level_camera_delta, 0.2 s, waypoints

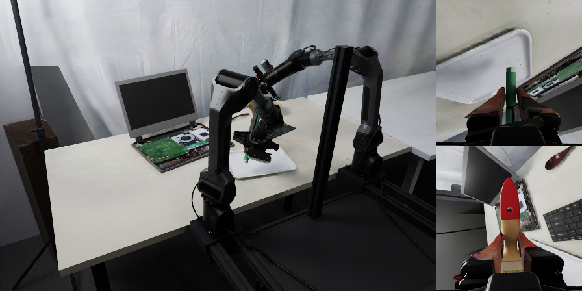R 133 437 1269, -81 58 3, 58 79 21, 25. L 114 578 1029, -25 81 54, -95 -31 3, 18. Camera 665, 0 48 88, 100 0 0

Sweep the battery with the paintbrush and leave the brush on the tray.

R498488497502498502475 L502500500500501499482
